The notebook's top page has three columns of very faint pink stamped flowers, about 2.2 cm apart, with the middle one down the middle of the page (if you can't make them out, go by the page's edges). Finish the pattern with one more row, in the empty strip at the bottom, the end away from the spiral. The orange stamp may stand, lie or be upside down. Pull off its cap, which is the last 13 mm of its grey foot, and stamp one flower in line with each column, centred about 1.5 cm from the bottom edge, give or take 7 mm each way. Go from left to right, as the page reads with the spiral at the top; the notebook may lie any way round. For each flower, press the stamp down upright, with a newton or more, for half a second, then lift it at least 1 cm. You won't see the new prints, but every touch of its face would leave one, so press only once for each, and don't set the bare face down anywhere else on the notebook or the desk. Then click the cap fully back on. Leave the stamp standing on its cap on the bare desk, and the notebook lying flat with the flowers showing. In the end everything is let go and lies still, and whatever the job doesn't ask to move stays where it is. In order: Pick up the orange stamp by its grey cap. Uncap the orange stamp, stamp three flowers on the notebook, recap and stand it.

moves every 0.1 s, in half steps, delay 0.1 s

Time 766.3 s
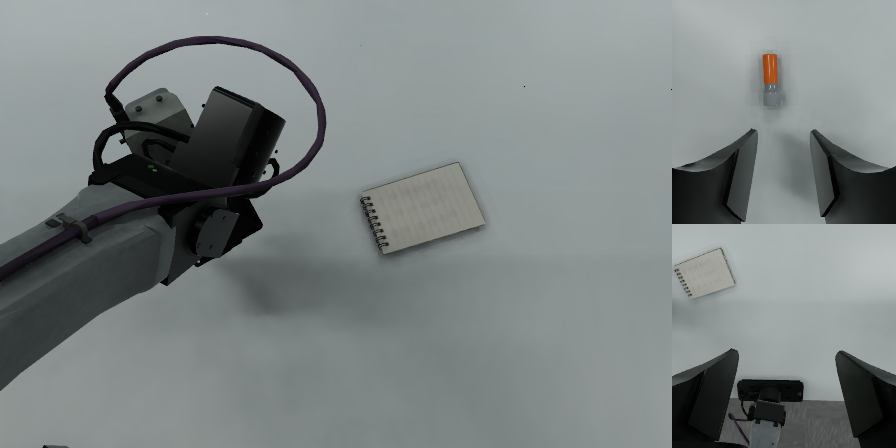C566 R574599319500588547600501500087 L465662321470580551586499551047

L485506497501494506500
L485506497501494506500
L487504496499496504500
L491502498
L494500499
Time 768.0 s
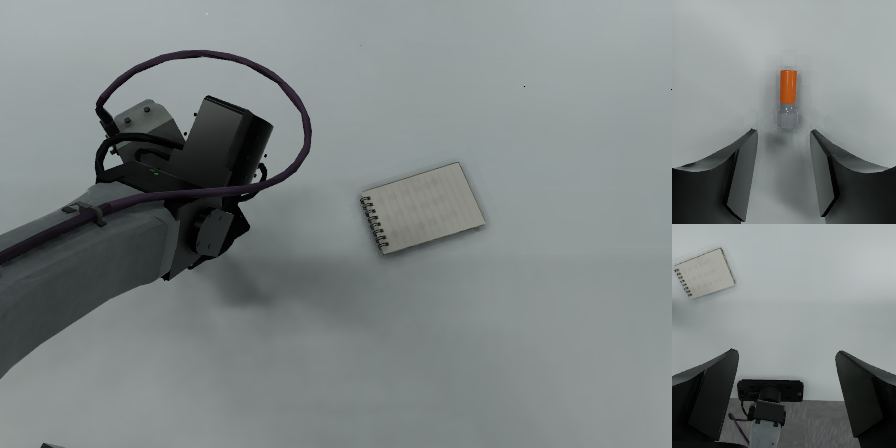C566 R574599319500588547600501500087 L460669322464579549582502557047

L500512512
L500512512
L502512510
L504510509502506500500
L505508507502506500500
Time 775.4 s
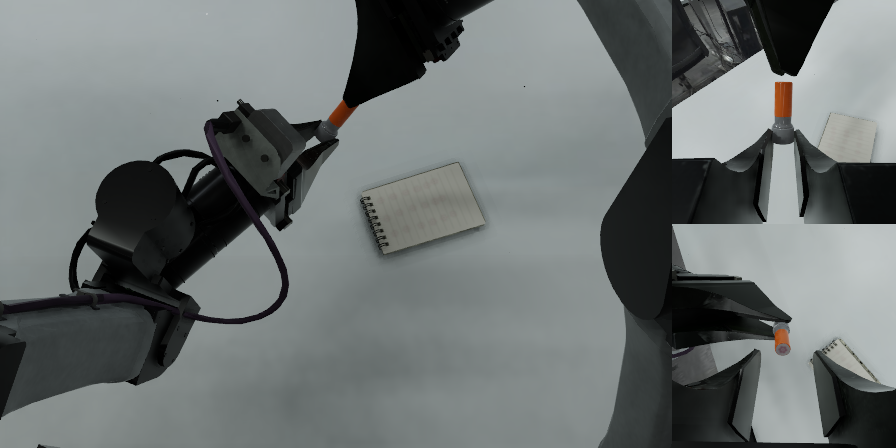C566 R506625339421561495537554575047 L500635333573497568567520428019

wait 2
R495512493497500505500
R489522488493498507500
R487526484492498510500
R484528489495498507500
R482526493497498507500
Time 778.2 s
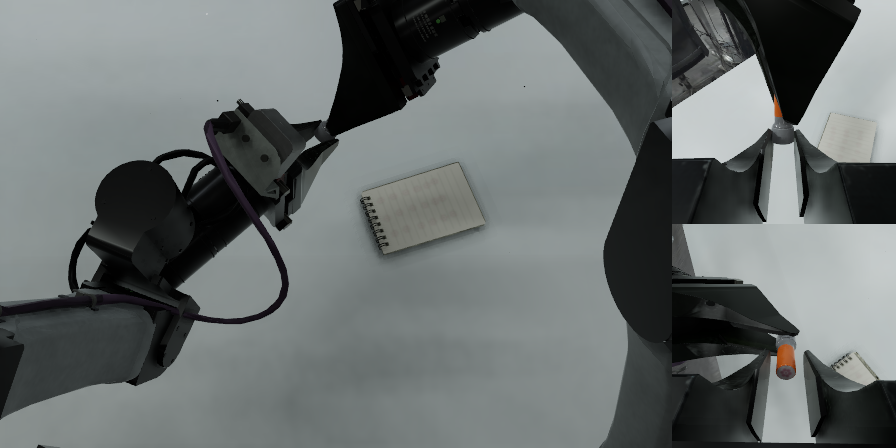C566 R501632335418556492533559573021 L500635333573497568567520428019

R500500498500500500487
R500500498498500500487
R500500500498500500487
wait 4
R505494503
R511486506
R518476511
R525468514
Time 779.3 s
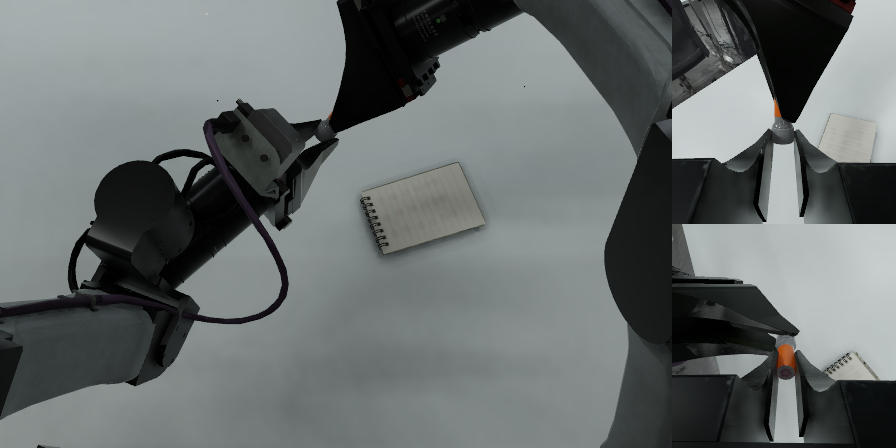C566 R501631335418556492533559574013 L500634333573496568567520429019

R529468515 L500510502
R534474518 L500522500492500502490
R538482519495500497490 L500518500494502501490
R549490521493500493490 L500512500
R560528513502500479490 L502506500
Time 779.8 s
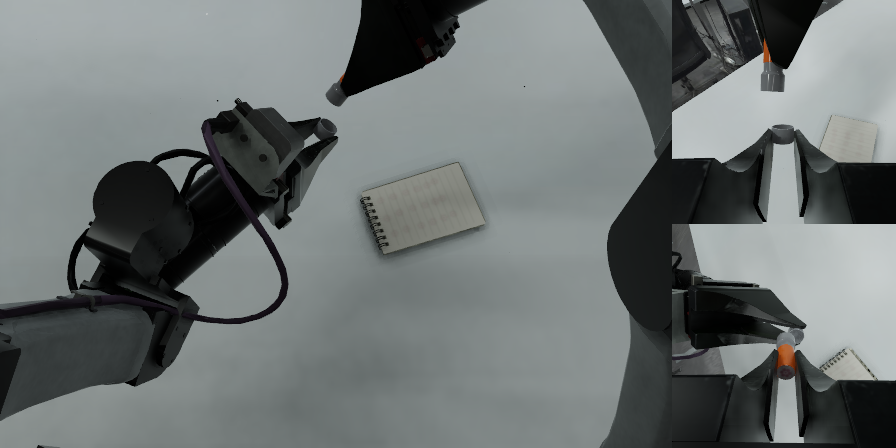C566 R504620337417555495532557576013 L500634333573497568567520429019

R568562505510498466490
R570596493515498452490
R576600491526500446490 L500496500
R560566503530500457490 L500496500
R562556515539500458490 L500494500
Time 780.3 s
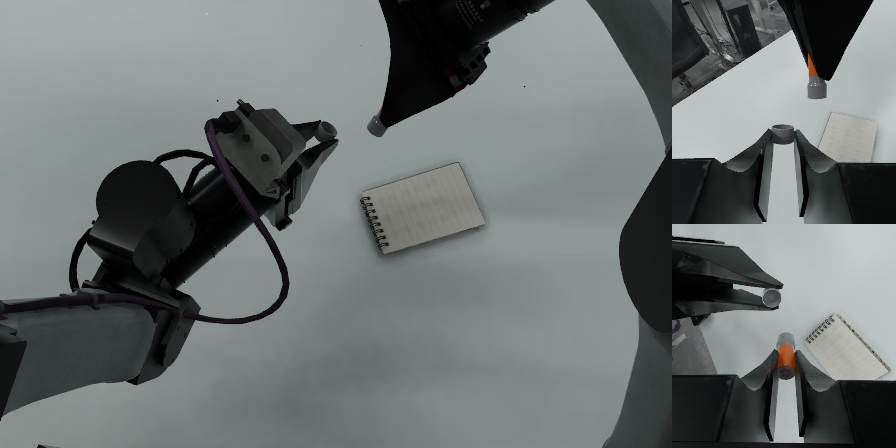C566 R514631334427569494542551575013 L500635333573498568567520429019

R563564520542498455490 L502494500
R554562514533498461490 L502494498
R558564513534498457490 L502494498
R565564518538500454490 L502494500
R560554515533500459490 L502494500
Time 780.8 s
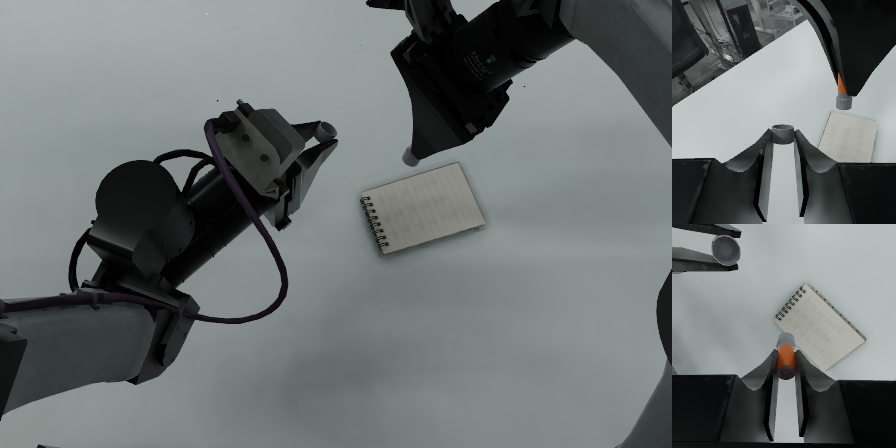C566 R521641331442581505550531581013 L500635333573498568567520428019

R564552516535500459490 L500496500
R563550520535502461490
R563552512533502461490
R551536521528500468490
R540530529525500473490
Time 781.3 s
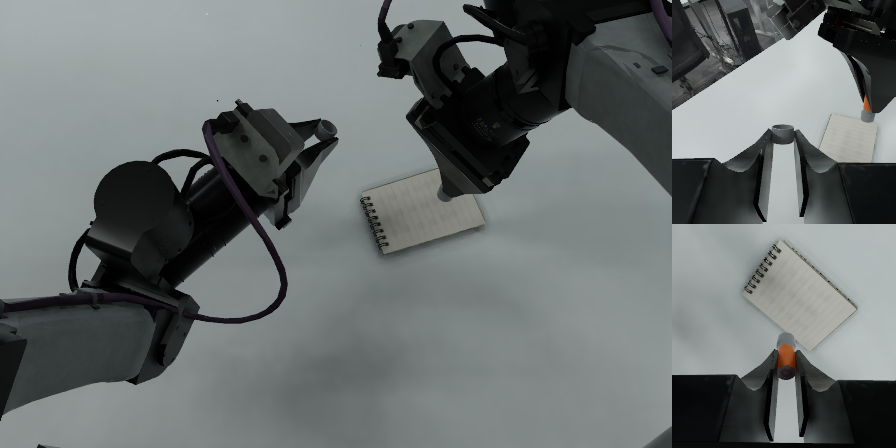C566 R530651327458589515554512583013 L500635333573496568567520429019

R532530530522500477490
R531534523519498480490
R528530521517498482490
R527522521515498485490
R525518524515500485490
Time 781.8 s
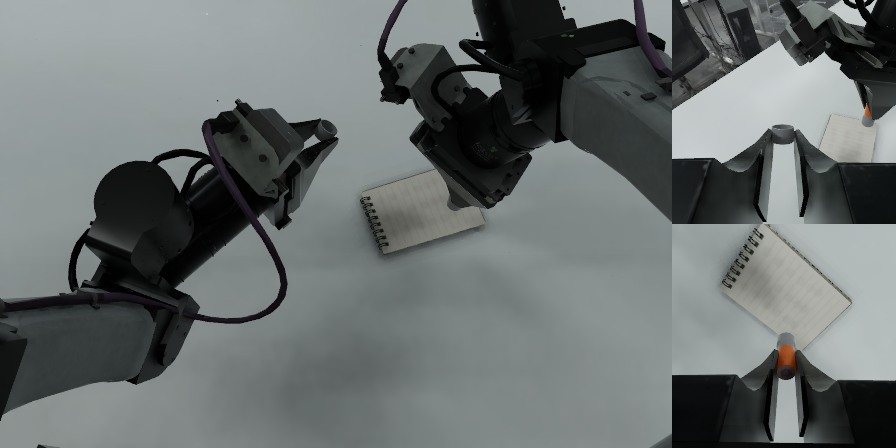C566 R532657327463591519555505583013 L500635333573496568567520428019

R525518522515500485490
R524520518513500485490
R524518518513498485490
R522512518511498486490
R522506518511498486490
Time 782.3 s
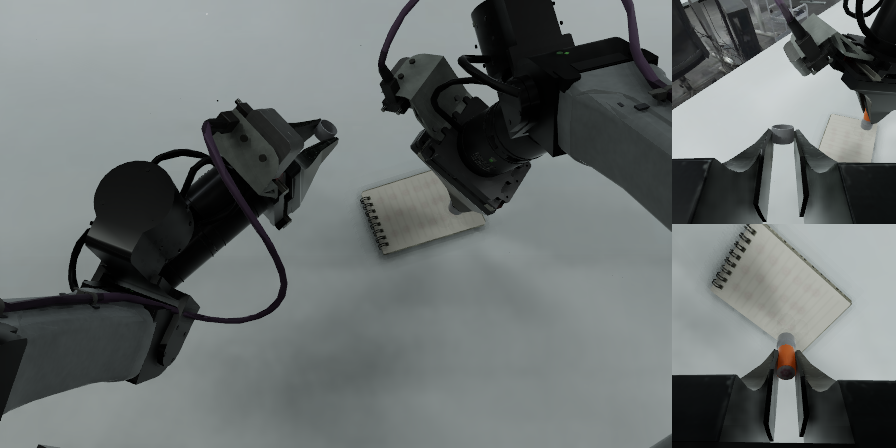C566 R533660328464591521555503583013 L500635333573496568567520428019

R522504518511498486490
R521506516510498486490
R521506514510498488490
R519506515510498488490
R519504513508500488490
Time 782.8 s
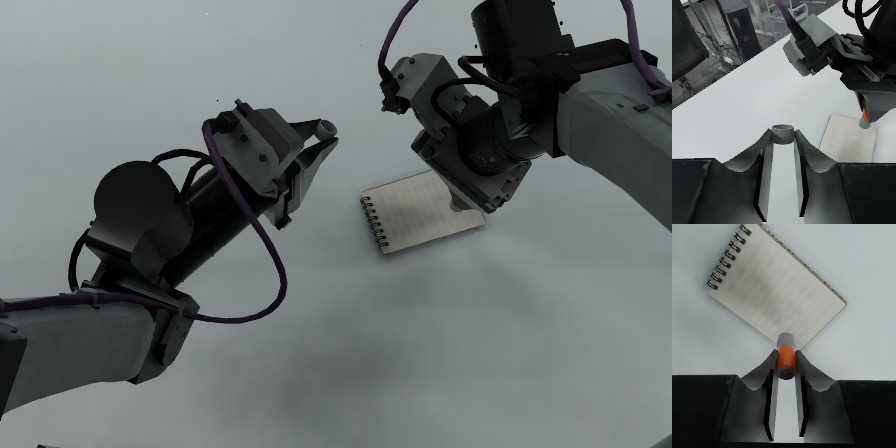C566 R533661328465591523555500584013 L500635333573496568567520428019

R514502510506500491490
R509500506505500495490
R505500503
hold
hold
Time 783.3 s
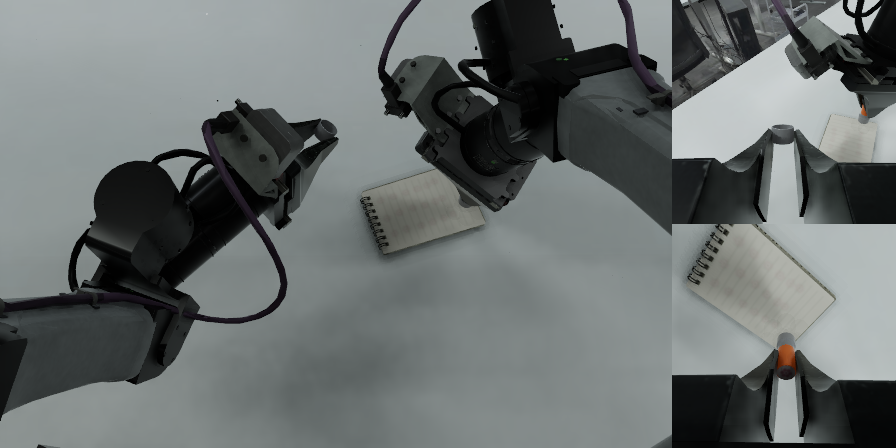C566 R536661330469592526554495584013 L500635333573496568567520428019

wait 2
R499508496496500501490
R499516494492500500490
R501526494489500498490
R500534492487502498490
R500540490485500497490
R502544487483500497490
R502540489485502497490
R502536487485502497490
R502536487485500497490
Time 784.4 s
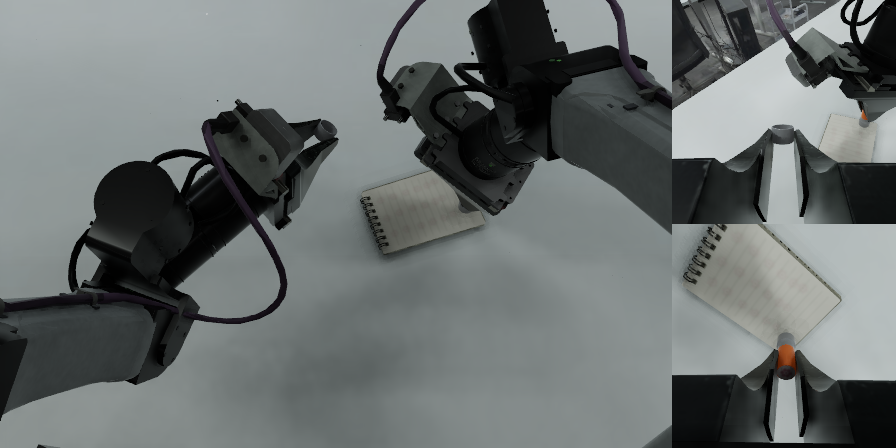C566 R536664329470593523554497584013 L500635333573497568567520428019

R503540485485502497490
R503542483483502497490
R503538483485502497490
R501534485487502498490
R501530485487500498490
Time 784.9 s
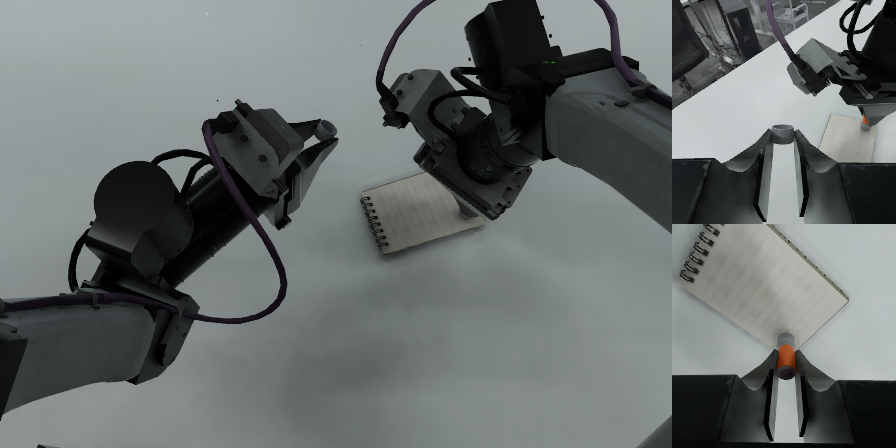C566 R536666328471594520554499584013 L500635333573497568567520428019

R502526487489500498490
R502526489489502498490
R500526490489502498490
R500524490489502498490
R500522490489500498490
R502522489489500498490
R502522489491500498490
R500522490492500500490
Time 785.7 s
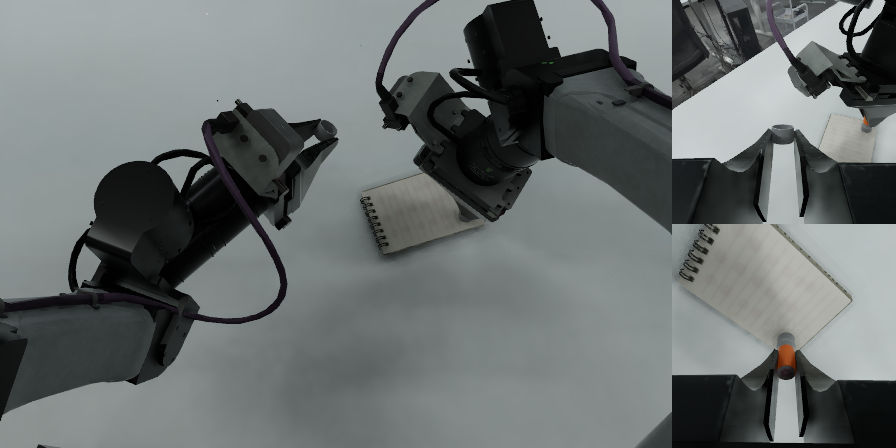C566 R536667328471594519554499584013 L500635333573497568567520428019

R500522490492502500490
R500522490492502500490
R500522490492500500490
R500522490492500500490
R502522489491500498490
R498494500500500502490
R496468509511500504490
R496464519511502504490
R495462527511502504490
R494460534513502504490
R493458540513502506490
R496462533511502504490
R496472531507502503490
R495482527
R497488527
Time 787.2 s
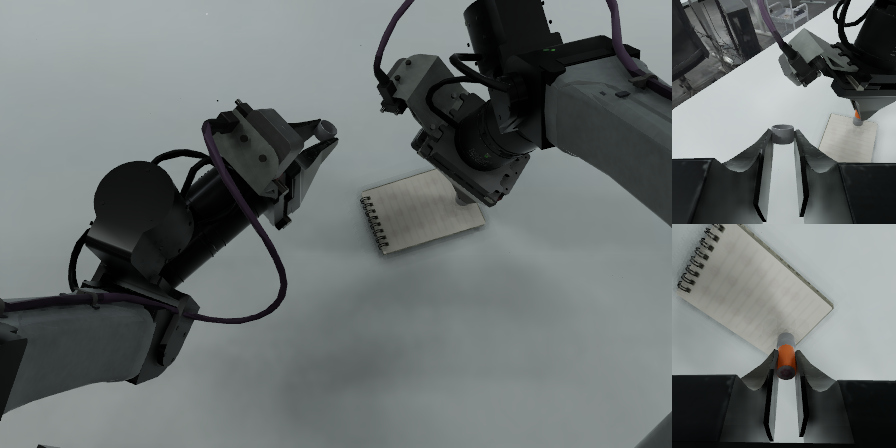C566 R535664332470593523554497584013 L500635333573497568567520428019

R498492523
R498486521
R498482519
R498480519
R499480518
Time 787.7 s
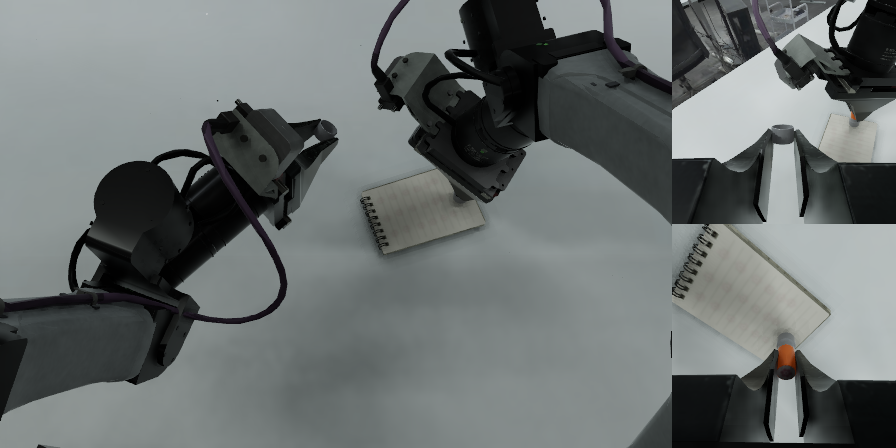C566 R535665333470593522554497584013 L500635333573497568567520428019

R499480518
R499480516
R498482513
R501490506
R502494500
R502496498
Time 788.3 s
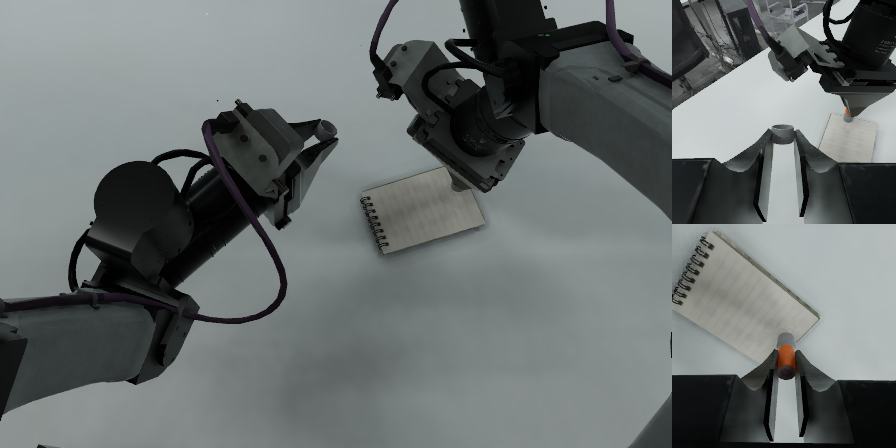C566 R534663336470592525554495584013 L500635333573497568567520428019

R502498498
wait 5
R500500498498500500490
R499504496
R499504496
R499506496
R499506496
R499506496
R501506496
R501506496
R501506496
R499506494
R499506494
R501506494
R501506494
R501506494
R501506494
R501514494494498499490
R502522491491498498490
R502526491489498498490
R503526493491500498490
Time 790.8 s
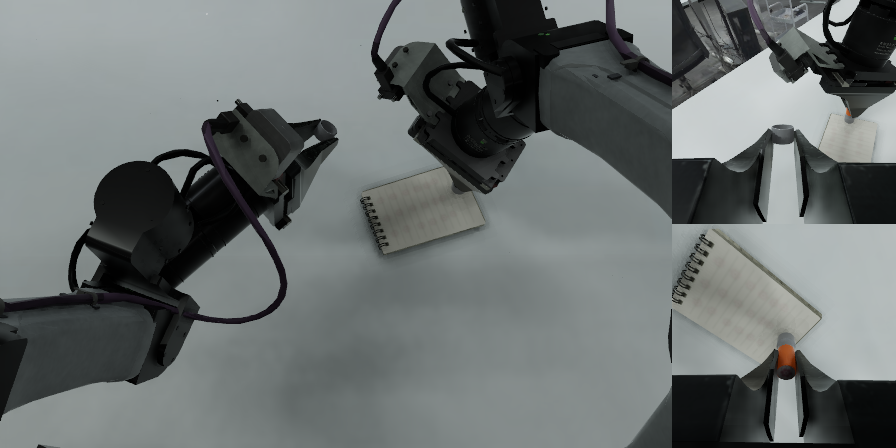C566 R534664335470593522555498584013 L500635333573497568567520428019

R502516498
R502514498496500499490
R501516496496500499490
R503520493493500497490
R504524491491500498490
R504526489491500498490
R504526489491500498490
R504526489491498498490
R504526489491498498490
R504526489491498498490
R504526489491498498490
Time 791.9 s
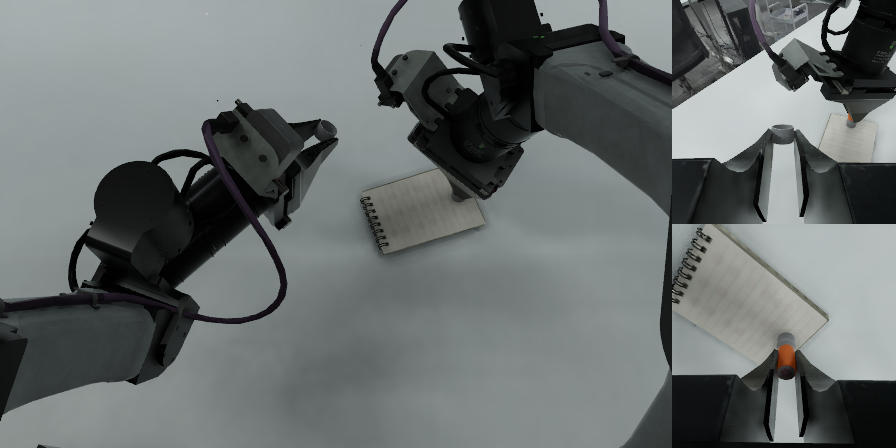C566 R535667334470593520555500584013 L500635333573497568567520428019

R504526489491498496490
R504526489491498496490
R502526489491498496490
R504526489491498496490
R504526489493498495490
R504526489493498495490
R504526489493498495490
R504526489493498495490
R500498498502498498490
R495470507510498500490
R493466516513498502490
R490464522513498502490
R489460529513498502490
R488458533515498501490
R488458533515498501490
R488468531510498500490
R490476531508498500490
R488482533506498499490
R491488526
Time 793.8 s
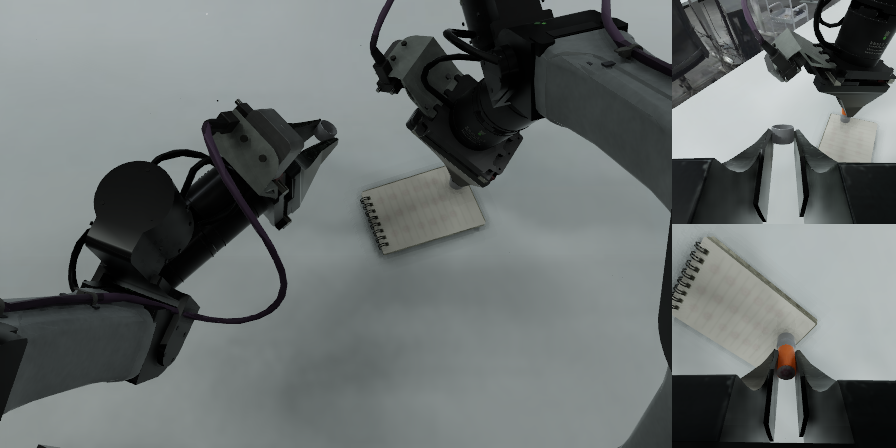C566 R534664337469593522555499584013 L500635333573497568567520428019

R492486520
R491482518506498501490
R491478518508498500490
R492478520508498500490
R493482516508498500490
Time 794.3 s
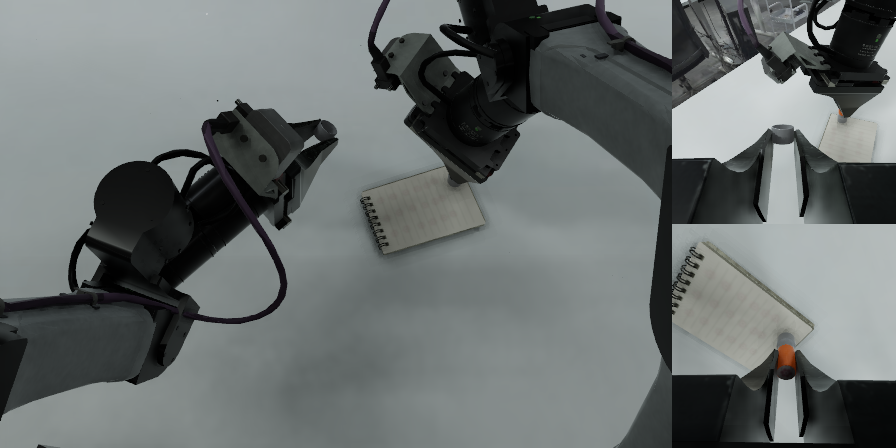C566 R534665339469593521555499584013 L500635333573497568567520428019

R494488509
R496494503
R496494503
R498494502
R500494502
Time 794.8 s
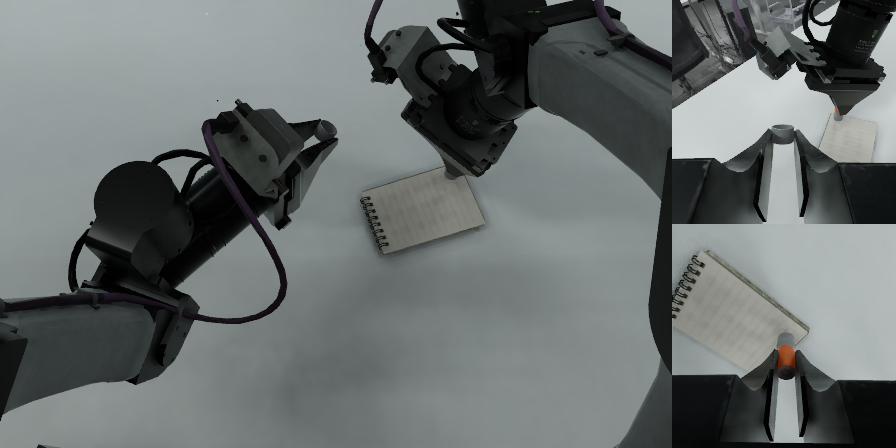C566 R533664340469592522554498584013 L500635333573497568567520428019

R502494502
R502494502
R502494502
R502494502
R502496502
R502496502
R502496502
R502496502
R502506500498502498490
R502516498493502497490
R501518496494502499490
R501524496491500498490
R501532494489500498490
R501532494489500498490
R502536491489502498490
R502542487487500496490
R503546485485500497490
R503552483483500497490
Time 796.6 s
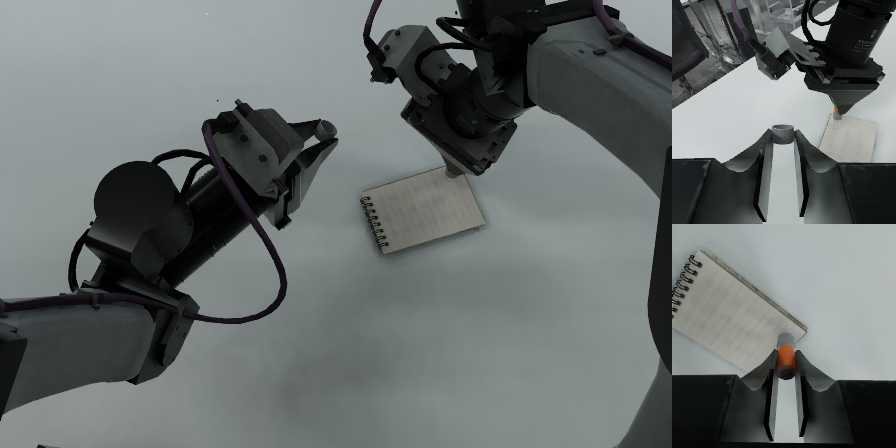C566 R533664340470593523554497584013 L500635333573497568567520428019

R503550483485500497490
R503542485487500496490
R503538485487500498490
R503538485487500498490
R503536485487500498490
R503538485487500498490
R503538485487500498490
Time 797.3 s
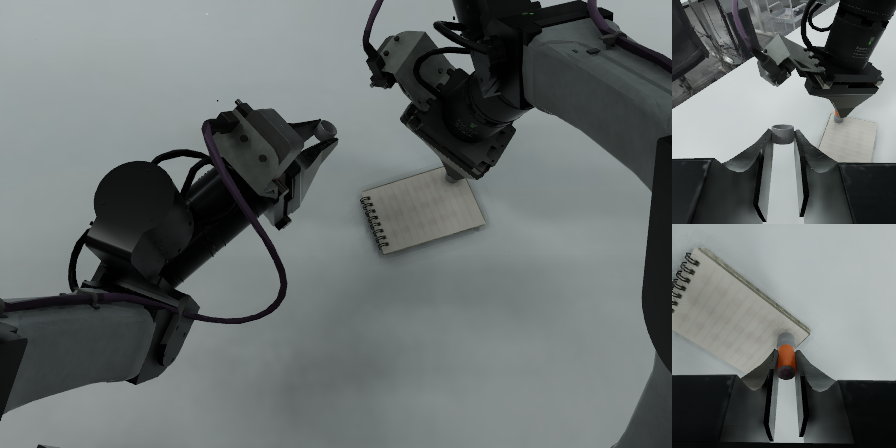C566 R533666340470593521554499584013 L500635333573497568567520428019

R502532487489502498490
R502528487491502498490
R502526487491502498490
R502528487491500498490
R502528487491502498490
R502526487491500498490
R502526487491500498490
R502526487491500498490
R502526487491500498490
R502526487491502498490
R502526487491502498490
R500500492496502499490
R500474498500500500490
R482434503498500511490
R467396510496500523490
R445374513491498536490
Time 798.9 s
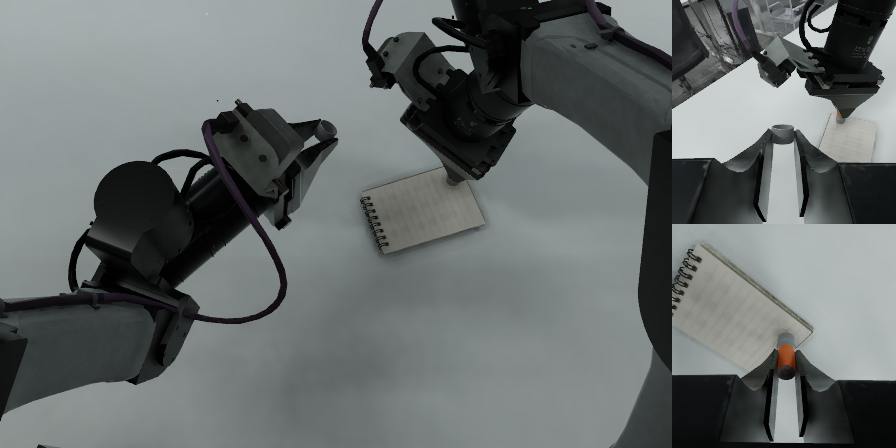C566 R533664340470594518554501584013 L500635333573497568567520428019

R433376503482498546490
R431396483469498551490
R433416468462500554490
R440414463458502555490
R440402465458502557490
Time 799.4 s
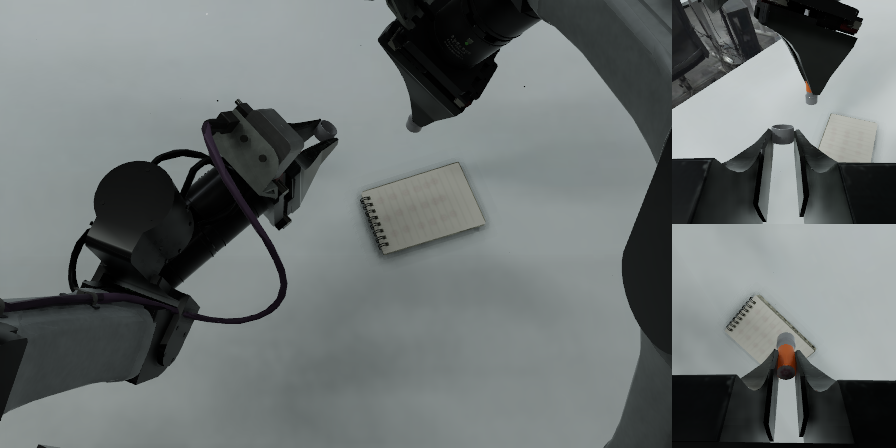C566 R521645344448585511548519586013 L500635333573497568567520428019

R441388467460504559490
R440384465460504559490
R445408458463504550490
R449432459468504543490
R456452462472504534490
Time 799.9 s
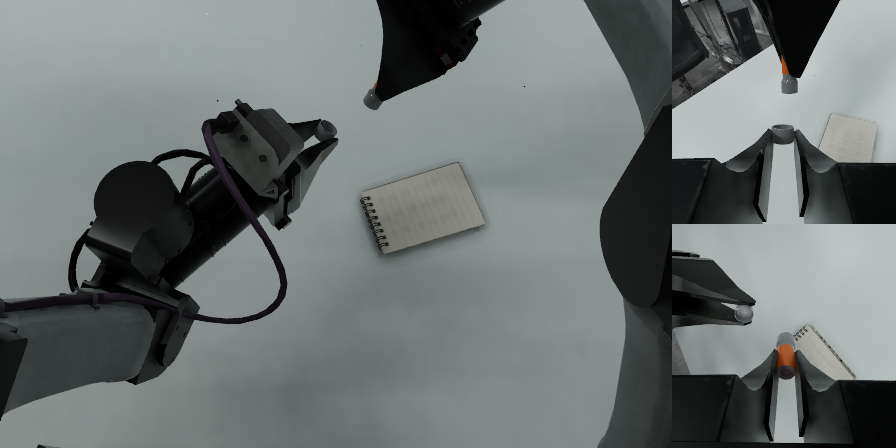C566 R511630342427568497539545580013 L500635333573497568567520428019

R461460469477504529490
R470474473482504522490
R473484475487502517490
R473488479492502514490
R473482485498500513490
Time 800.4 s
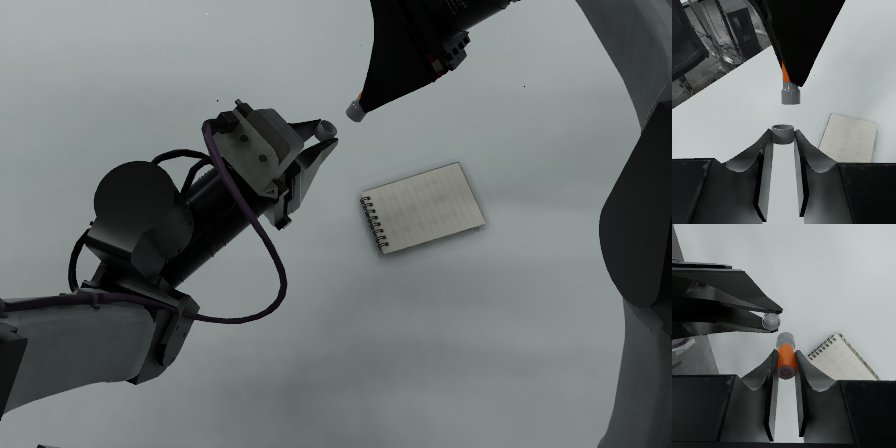C566 R508630338421561491536557573013 L500635333573497568567520428019

R475478486501500514490
R477470488503502514490
R482466489503502514490
R484458491505502513490
R484452491507500513490
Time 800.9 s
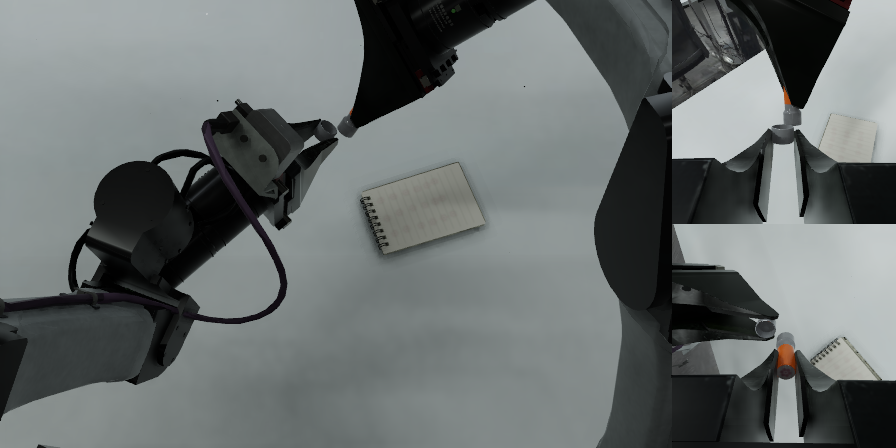C566 R506634337421560490536559572013 L500635333573497568567520428019

R486452490507500513490
R486452489505500513490
R488456488504500511490
R492464491504500509490
R493474493501500506490
